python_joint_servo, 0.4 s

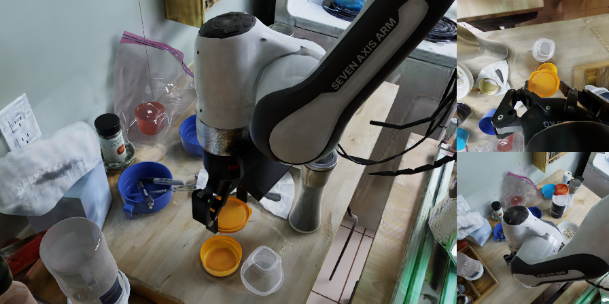R joints 104 4 -71 -145 13 146 30, 378 255 104, -4 6 -100, 15 99 6, 80. Camera 163 650 713, 34 -62 -71, -87 -49 1
arm.servo_j([1.818, 0.062, -1.238, -2.533, 0.228, 2.556, 0.530])
arm.gripper.move(0.080)

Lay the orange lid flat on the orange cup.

arm.servo_j([1.708, 0.272, -1.055, -2.431, 0.407, 2.543, 0.420])
arm.gripper.move(0.040)
